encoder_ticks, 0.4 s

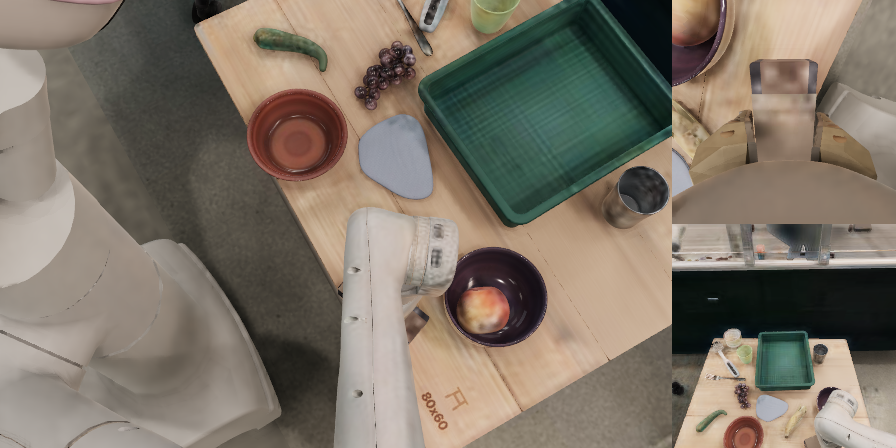R joints -53 53 86 112 -55 75 -53, 316 -164 64, 0 0 -100, -95 -31 0, 62. Camera 147 -332 1156, 15 27 -95, 86 -51 -1
1443,2646,3027,3325,1420,2900,1442,62

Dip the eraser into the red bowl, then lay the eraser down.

1435,2624,3051,3332,1443,2909,1446,40
